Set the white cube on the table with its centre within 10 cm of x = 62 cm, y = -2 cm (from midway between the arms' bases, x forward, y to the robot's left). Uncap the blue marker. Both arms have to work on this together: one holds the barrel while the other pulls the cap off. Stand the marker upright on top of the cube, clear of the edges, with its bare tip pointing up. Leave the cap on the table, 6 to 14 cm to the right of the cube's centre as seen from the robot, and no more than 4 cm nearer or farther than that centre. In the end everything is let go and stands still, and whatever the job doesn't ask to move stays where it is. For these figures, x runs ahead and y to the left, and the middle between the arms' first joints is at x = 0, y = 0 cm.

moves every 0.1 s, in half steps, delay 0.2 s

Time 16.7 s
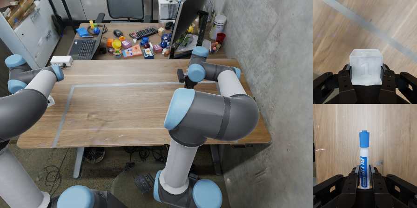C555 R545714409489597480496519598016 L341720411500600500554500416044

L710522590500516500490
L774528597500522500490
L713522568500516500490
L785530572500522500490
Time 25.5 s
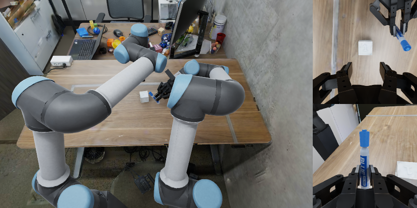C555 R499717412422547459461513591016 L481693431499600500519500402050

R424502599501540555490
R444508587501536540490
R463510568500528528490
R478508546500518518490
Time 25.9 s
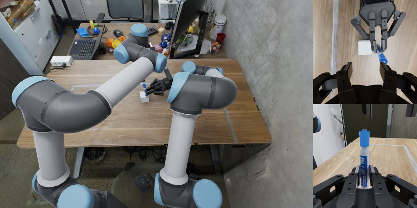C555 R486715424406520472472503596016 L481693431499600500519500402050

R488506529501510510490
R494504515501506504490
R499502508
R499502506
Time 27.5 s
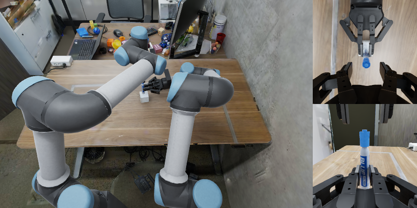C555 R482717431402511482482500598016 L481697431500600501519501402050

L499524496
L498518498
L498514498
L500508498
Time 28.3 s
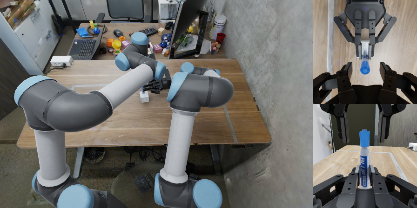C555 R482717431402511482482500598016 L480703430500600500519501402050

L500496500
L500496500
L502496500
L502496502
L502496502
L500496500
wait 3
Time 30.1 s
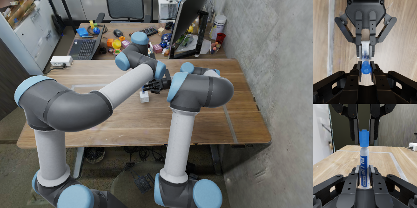C555 R482717431402511482482500598016 L481702430500600500519501402015

L500502502500500500485
hold
hold
hold
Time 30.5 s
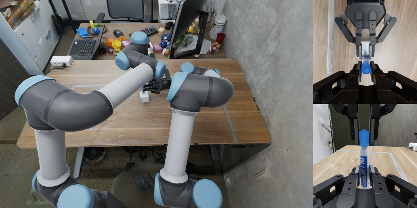C555 R482717431402511482482500598016 L481702430500600500519500402015

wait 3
L500498500
L500492500
L500480500
L500468500
L500450500
L502434500
L520422501
L536416501
L563412500
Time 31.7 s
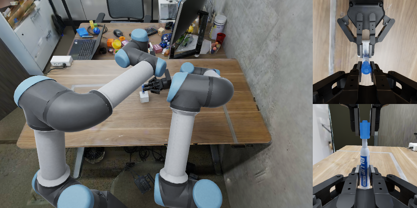C555 R482717431402511482482500598016 L481698431499600500519500402015

L583410501
L569430499
L551454499
L531474498
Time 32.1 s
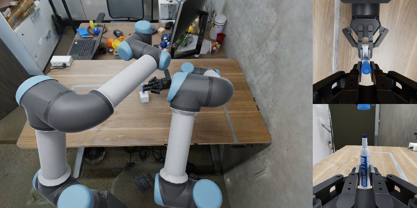C555 R482717431402511482482500598016 L487688431500600500519501402015

L514488498
L508496497
L502498498
hold
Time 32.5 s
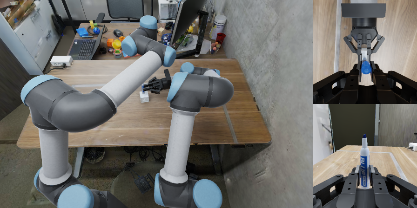C555 R482717431402511482482500598016 L492683431500600501519501402015

hold
hold
hold
hold
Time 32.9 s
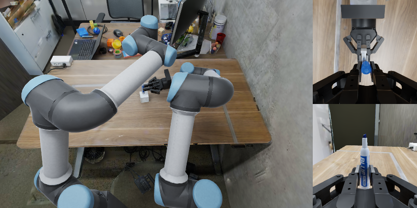C555 R482717431402511482482500598016 L492683431500600500519501402015

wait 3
R500508500
R500518500
R500522500
R500524500
R500520498
R500516498
R500512498498500500532
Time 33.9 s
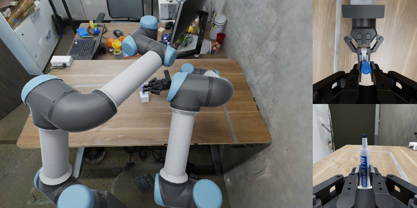C555 R482719431402511482482500598016 L492683431499600500519501402015

R500508500498500500532
R500506500500500500532
R500504500500500500532
R500502500500500500523
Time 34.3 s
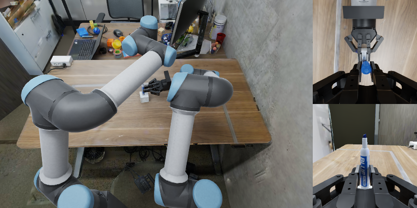C555 R482720431402511482482500598020 L492683431499600500519501402015

R500502500500500500508
hold
hold
hold
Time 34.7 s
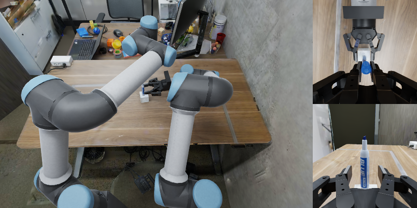C555 R482720431402511482482500598048 L492683431499600500519501402015

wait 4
R518486502
R537474507
R573448514
R604424520
R628404525
R643392529
R614410523
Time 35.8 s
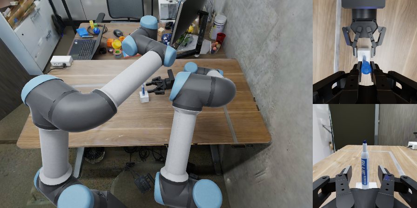C555 R489716432402511482482501598048 L492683431499600500519501402015

R616408523
R620404522
R632396523
R644388527
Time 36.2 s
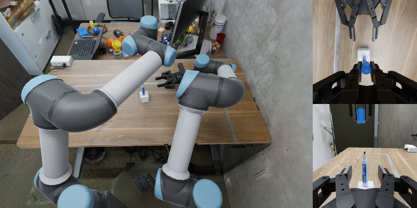C555 R504706435402511482482501598048 L492683431499600500519500402015

R614410521
R616410521
R620410522
R618414520
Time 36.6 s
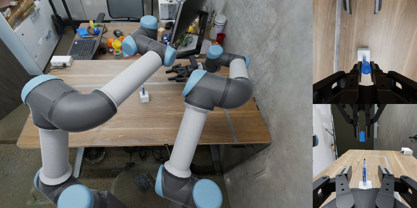C555 R520694438402511482482501598048 L492683431499600500519500402015

R616416519
R587438513
R557458510
R534476504
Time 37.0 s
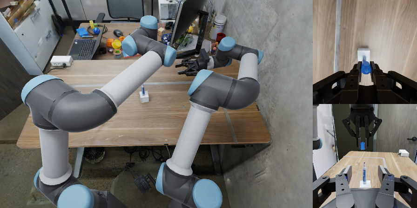C555 R533684440402511482482500598048 L492683431499600500519500402015

R518488502
R510494501
R506496501
R502496500
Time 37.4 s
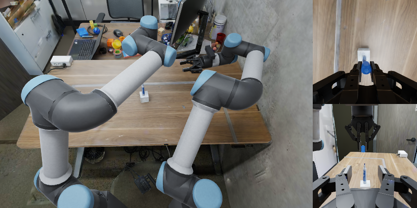C555 R538681441402511482482500598048 L492683431499600500519501402015

hold
hold
hold
L509526505
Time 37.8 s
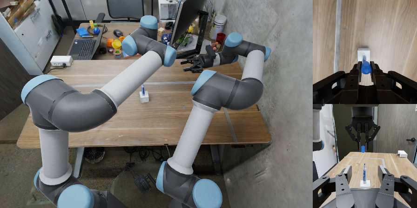C555 R539680441402511482482500598048 L492683431500600500519501402015

L532592514
L558682522
L578770520
L567740515
L566772503
L545702496
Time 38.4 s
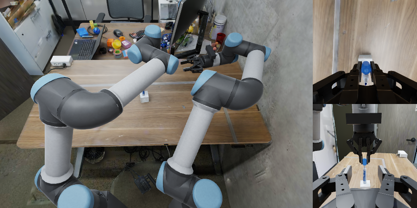C555 R539680441402511482482500598048 L498699434500600501519501402015

L538712485
L529680482
L518638482
L510594485
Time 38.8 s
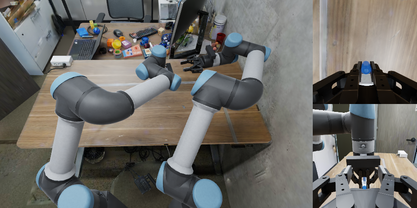C555 R539680441402511482482500598048 L505726434500600501519501402015

L506558489
L501536492
L499524494
L499516496
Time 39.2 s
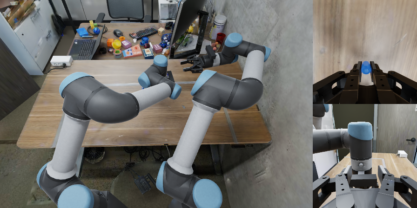C555 R539680441402511482482500598048 L507738433500600501519501402015

L498510498
hold
hold
L500496500
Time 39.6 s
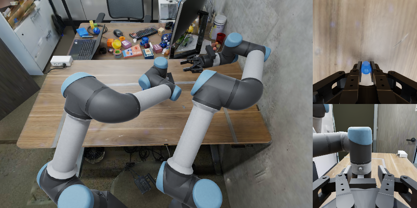C555 R539680441402511482482500598048 L507741432500600501519501402015

L500494500
L500494500
L500494500
L500494502
L500494502
L500494502
L502494502
L502496502
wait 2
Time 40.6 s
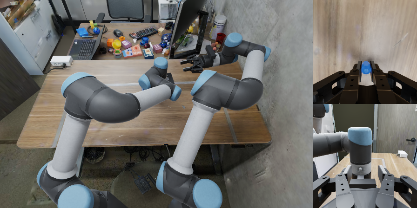C555 R539680441402511482482500598048 L506741432499600500519500402015

L500506502
L500514500
L500518500
L500522500
L498522498
L498522498
L497520496498500500525
